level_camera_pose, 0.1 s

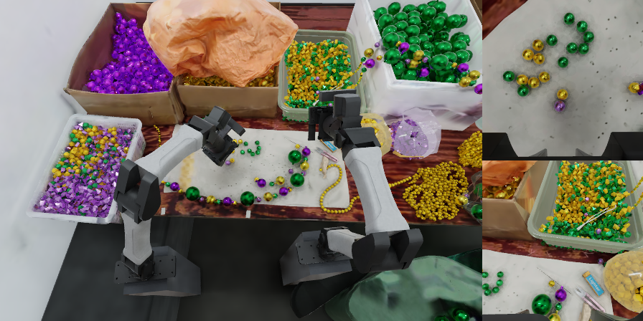R 246 725 481, -5 66 75, 100 -1 7, 73. L -101 873 452, 25 95 21, 69 -2 -72, 34. Camera 958, -2 89 46, 100 2 0
R562681370495566575600499507073 L475718363525595521569498428034

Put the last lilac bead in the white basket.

L480725368526593525572499431036
